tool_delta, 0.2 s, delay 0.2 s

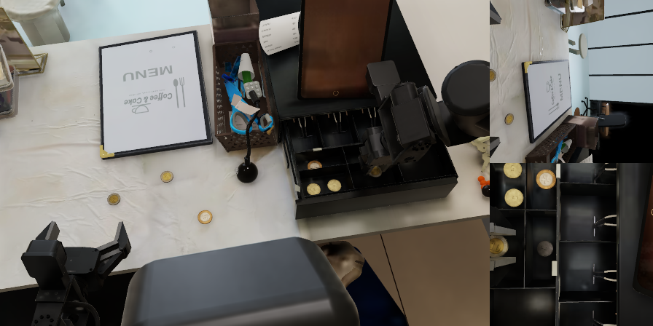R 225 796 434, -2 99 16, 99 0 15, 25. L -280 756 311, 1 27 96, 100 0 -1, 107. Camera 891, -2 88 48, 100 2 0

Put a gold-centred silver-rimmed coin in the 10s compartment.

R493500534500499500475
